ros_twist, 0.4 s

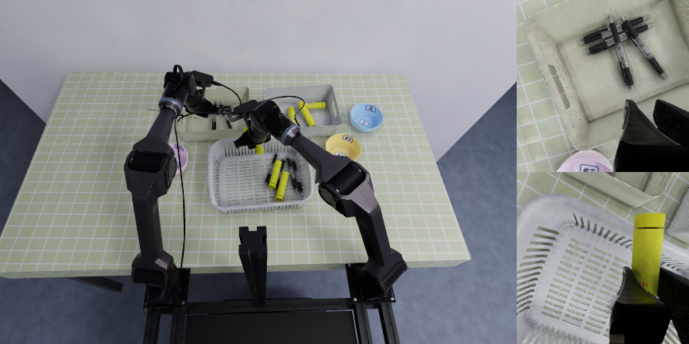R 398 39 121, 28 12 -95, 48 -88 3, 23. L 516 213 128, 34 -5 -94, -33 -94 -6, 23. Camera -138 14 894, 48 2 -87, 0 -100 -2

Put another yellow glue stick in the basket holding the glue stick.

right_twist: {linear: {x: 0.090, y: -0.110, z: 0.004}, angular: {x: -0.08, y: -0.11, z: -0.16}}
right_gripper: {position: 0.013}
left_twist: {linear: {x: 0.000, y: 0.000, z: 0.000}, angular: {x: 0.00, y: 0.00, z: 0.00}}
left_gripper: {position: 0.023}
